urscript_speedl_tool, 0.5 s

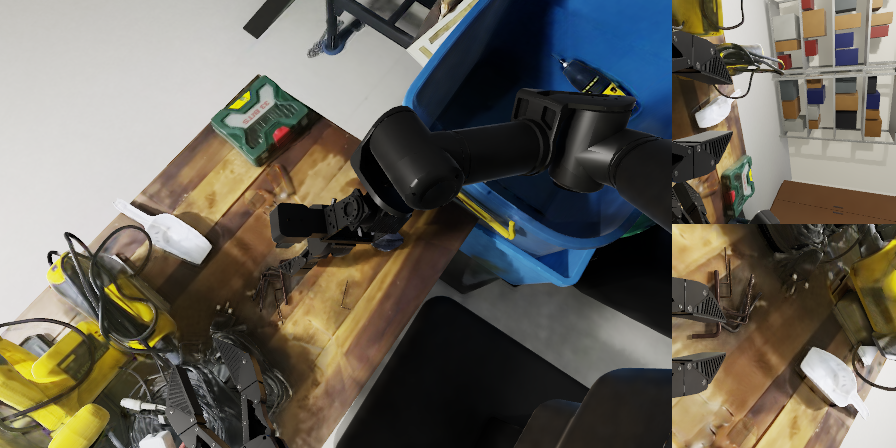R -94 722 169, -57 82 -9, -16 0 99, 34. L -167 519 -11, -54 26 80, 83 -1 56, 52. Camera 764, 0 95 30, 100 0 0

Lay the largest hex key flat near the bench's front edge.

speedl(in_tool([-0.019, -0.001, 0.030, 0.01, 0.00, -0.02]), a=5) # right
rq_move(255) # right
speedl(in_tool([0.000, 0.000, 0.000, 0.00, 0.00, 0.00]), a=5) # left
rq_move(133) # left
